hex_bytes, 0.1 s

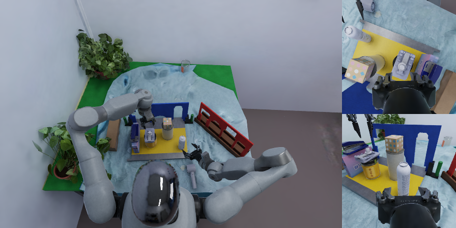R 117 1265 566, -47 50 73, 84 0 54, 77. L -134 1165 660, 4 100 -2, -90 3 -43, 51. Camera 1397, 1 84 55, 100 -1 0

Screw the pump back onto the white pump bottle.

8008008008008008003C480C7FE81C8007E48377C2
